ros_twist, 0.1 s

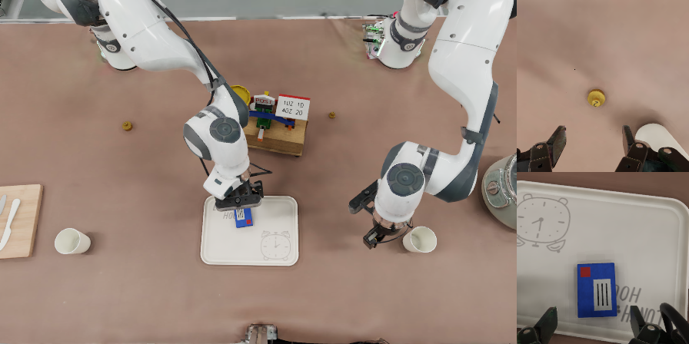R 614 -56 69, 25 4 -97, 16 -99 0, 75. L 716 362 88, 20 16 -97, -62 79 0, 60. Camera 852 20 1050, -33 -2 -94, -1 100 -2

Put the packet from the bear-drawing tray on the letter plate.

right_twist: {linear: {x: 0.019, y: 0.002, z: -0.042}, angular: {x: 0.00, y: 0.00, z: 0.00}}
right_gripper: {position: 0.076}
left_twist: {linear: {x: 0.000, y: 0.000, z: 0.000}, angular: {x: 0.00, y: 0.00, z: 0.00}}
left_gripper: {position: 0.060}
